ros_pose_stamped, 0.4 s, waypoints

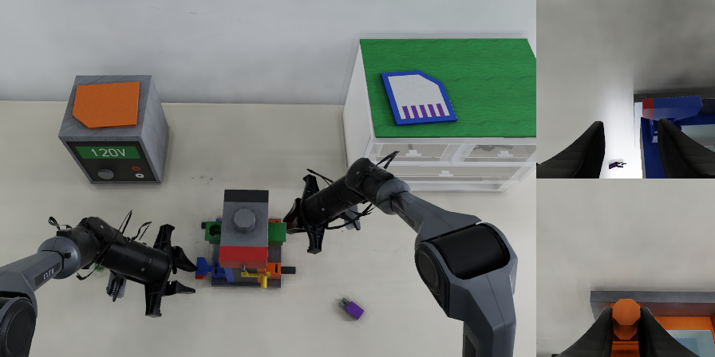R 377 -41 39, -3 57 -82, -100 -1 2, 16. L 250 158 64, 0 -57 -82, 100 -2 1, 36. Camera 4 4 865, 51 0 -86, 1 -100 0
right_pose: {position: {x: 0.3767, y: -0.0406, z: 0.0390}, orientation: {x: -0.677, y: 0.672, z: 0.220, w: 0.203}}
right_gripper: {position: 0.0156}
left_pose: {position: {x: 0.2505, y: 0.1576, z: 0.0640}, orientation: {x: 0.682, y: 0.668, z: -0.209, w: 0.211}}
left_gripper: {position: 0.0358}

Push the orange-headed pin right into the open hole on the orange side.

right_pose: {position: {x: 0.3854, y: -0.0422, z: 0.0390}, orientation: {x: -0.687, y: 0.662, z: 0.219, w: 0.203}}
right_gripper: {position: 0.0000}
left_pose: {position: {x: 0.2503, y: 0.1577, z: 0.0637}, orientation: {x: 0.682, y: 0.669, z: -0.210, w: 0.210}}
left_gripper: {position: 0.0360}
